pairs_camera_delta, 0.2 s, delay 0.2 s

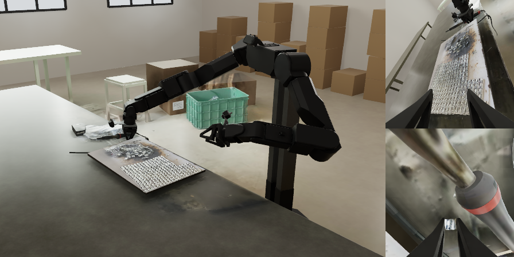R -327 58 2147, -9 94 33, -25 -34 91, 16. L 52 36 1717, -86 11 50, 50 40 77, 46. Camera 803, 0 -94 -34

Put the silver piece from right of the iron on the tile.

R: position x=+5 y=+5 z=+0 rotation rx=-0.4 ry=-0.3 rz=-0.4 grip=-2 | L: grip=-1
